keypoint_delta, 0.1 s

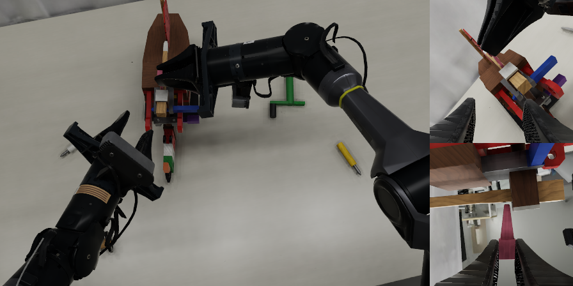R -77 674 351, -95 32 0, -3 -11 -99, 13. L -123 681 262, 27 36 89, 70 56 -44, 40. Camera 904, 0 94 33, 100 0 0

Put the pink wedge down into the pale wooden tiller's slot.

R500501500499500488500503513 L500500500503502497496497501
